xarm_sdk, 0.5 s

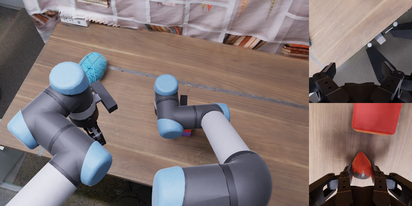R 540 73 29, 0 0 -100, -99 -17 0, 32. L 334 251 305, 0 1 -100, -65 -76 -1, 85. Camera 25 -17 1132, 47 12 -87, 24 -97 0
right.set_servo_cartesian([540.4, 72.8, 29.4, -179.9, -0.1, -80.3])
right.set_gripper_position(325)
left.set_servo_cartesian([334.0, 250.9, 305.1, -179.5, 0.2, -40.4])
left.set_gripper_position(849)

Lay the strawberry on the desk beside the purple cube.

right.set_servo_cartesian([539.8, 71.9, 27.9, -180.1, -0.1, -80.3])
right.set_gripper_position(665)
